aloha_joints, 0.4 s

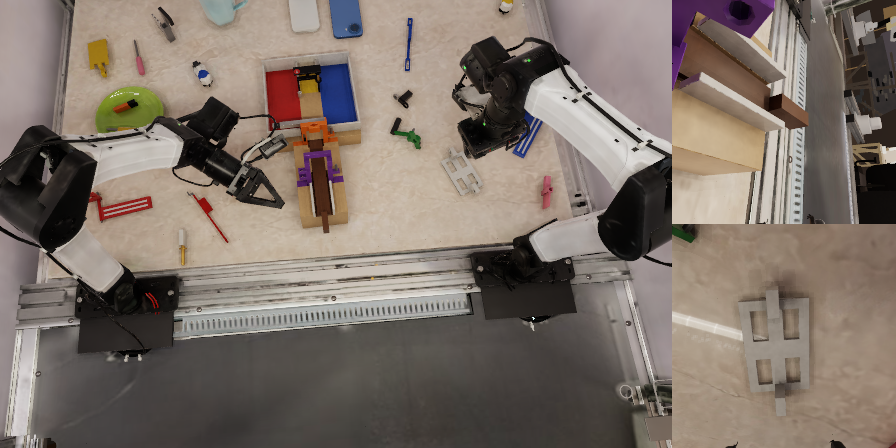R joints 23 81 64 -73 2 3, 217 -312 119, 2 -2 -100, 34 -94 3, 41. L joints -38 102 52 -26 69 3, 148 84 93, -51 -78 -35, -43 -12 89, 21. Camera -143 -11 912, 28 -2 -96, -8 -100 0
[-0.667, 1.785, 0.912, -0.462, 1.200, 0.055, 0.22, 0.408, 1.413, 1.122, -1.272, 0.027, 0.061, 0.43]

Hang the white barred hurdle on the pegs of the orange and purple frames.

[-0.667, 1.785, 0.912, -0.462, 1.200, 0.055, 0.22, 0.408, 1.405, 1.100, -1.261, 0.003, 0.028, 0.44]
